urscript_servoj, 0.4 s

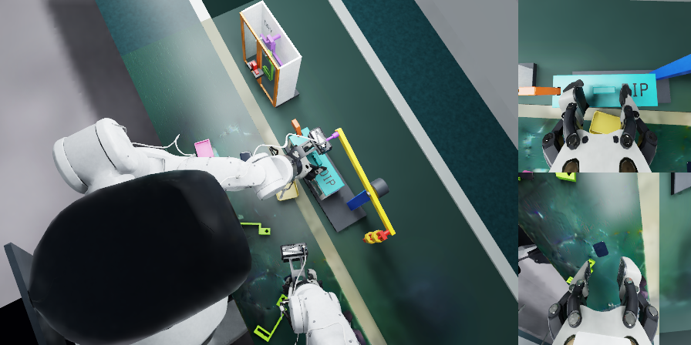R joints 40 -55 -69 -129 -1 9 24, 269 -162 107, 8 24 -97, 95 -32 0, 50. L joints 78 -84 -60 -106 92 34 -61, 473 123 121, 74 5 -67, 7 -100 0, 60. Camera 187 -75 1213, 10 21 -97, 90 -45 0
servoj([0.6903, -0.9573, -1.2040, -2.2560, -0.0090, 0.1531, 0.4113]) # right
rq_move(149) # right
servoj([1.3599, -1.4640, -1.0393, -1.8544, 1.6029, 0.5970, -1.0605]) # left
rq_move(128) # left

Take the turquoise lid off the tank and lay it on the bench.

rq_move(151) # right
servoj([1.3580, -1.4643, -1.0412, -1.8451, 1.6002, 0.5906, -1.0450]) # left
rq_move(168) # left
